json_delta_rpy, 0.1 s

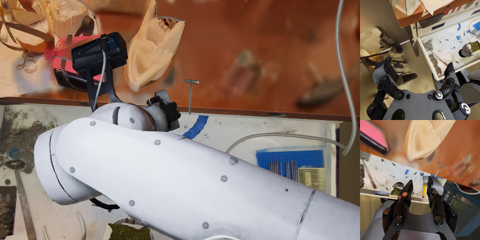R 444 -64 345, 38 -2 -92, 37 -91 18, 36. L 252 442 358, 74 -31 -60, -38 -92 0, 121. Camera 305 -179 998, 20 11 -97, 9 -99 -9

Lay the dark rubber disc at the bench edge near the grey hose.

{"right": {"position": {"x": -7.0, "y": 10.3, "z": -8.8}, "rotation": {"roll": -1.0, "pitch": -0.8, "yaw": 3.2}}}
